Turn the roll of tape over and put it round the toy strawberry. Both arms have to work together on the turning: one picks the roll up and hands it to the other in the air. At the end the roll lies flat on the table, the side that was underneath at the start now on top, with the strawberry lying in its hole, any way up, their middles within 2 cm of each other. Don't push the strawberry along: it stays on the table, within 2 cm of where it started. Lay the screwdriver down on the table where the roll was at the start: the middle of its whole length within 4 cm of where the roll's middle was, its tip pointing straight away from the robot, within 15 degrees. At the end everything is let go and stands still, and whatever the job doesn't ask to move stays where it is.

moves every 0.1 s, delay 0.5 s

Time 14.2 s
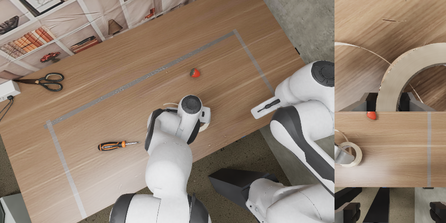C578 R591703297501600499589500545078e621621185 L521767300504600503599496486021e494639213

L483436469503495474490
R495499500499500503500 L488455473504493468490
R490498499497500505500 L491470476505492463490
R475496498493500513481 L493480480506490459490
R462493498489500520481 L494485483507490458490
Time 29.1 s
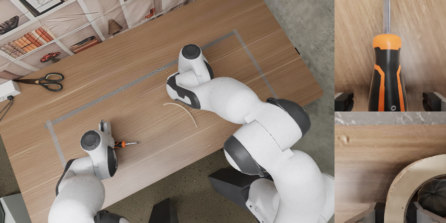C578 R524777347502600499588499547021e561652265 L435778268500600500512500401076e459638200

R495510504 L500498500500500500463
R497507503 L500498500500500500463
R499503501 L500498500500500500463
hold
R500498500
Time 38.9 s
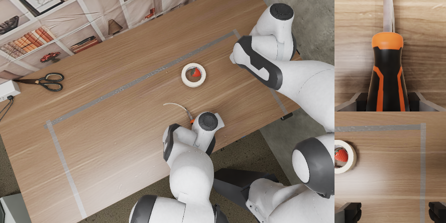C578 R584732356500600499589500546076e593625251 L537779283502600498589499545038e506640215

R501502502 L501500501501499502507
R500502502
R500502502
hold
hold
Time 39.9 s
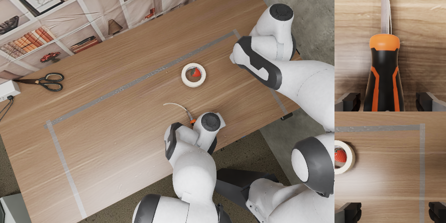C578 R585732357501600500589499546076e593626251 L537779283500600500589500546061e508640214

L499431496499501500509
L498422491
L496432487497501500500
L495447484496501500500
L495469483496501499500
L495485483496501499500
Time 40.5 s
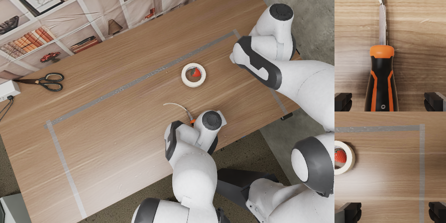C578 R585732357501600500589499546076e593626252 L538770286500600502589499546079e507637210

L496495484496502499500
L496498486496502499500
L497498487496502499500
L498496489496502498500
L498496490497501499500
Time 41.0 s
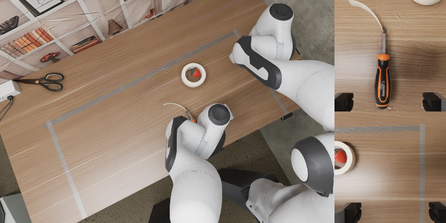C578 R584732357500600500589500546076e593626252 L538752287499600504588499547076e505628200

L498495493
L499496496
L500497498
hold
hold
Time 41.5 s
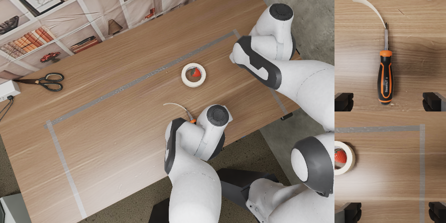C578 R584732357500600500589500546076e593626252 L537752284500600501589500546076e505628199

L500502501
L500502501
L500502501
L500502501
L500502502
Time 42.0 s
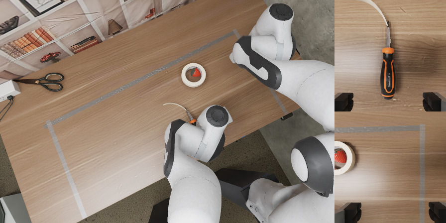C578 R584732357500600500589500546076e593626252 L537751283500600500589500546076e504627198

L500502502
L500502502
L500502502
L500502501
L501502501
L501501502
L501501502
L501500502
L501500502
L501500502
L501500502
L501500502
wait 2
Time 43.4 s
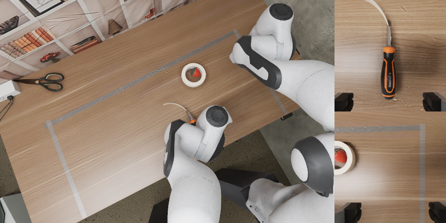C578 R584732357500600500589500546076e593626252 L537751283500600500589500546076e504627198

hold
hold
hold
hold
hold
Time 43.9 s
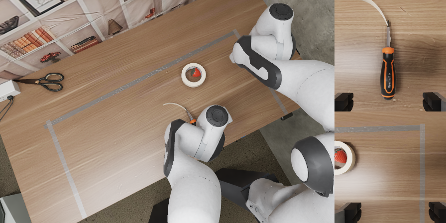C578 R584732357500600500589500546076e593626252 L537751283500600500589500546076e504627198

hold
hold
hold
hold
hold
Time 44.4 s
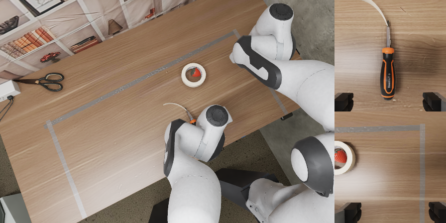C578 R584732357500600500589500546076e593626252 L537751283500600500589500546076e504627198

done
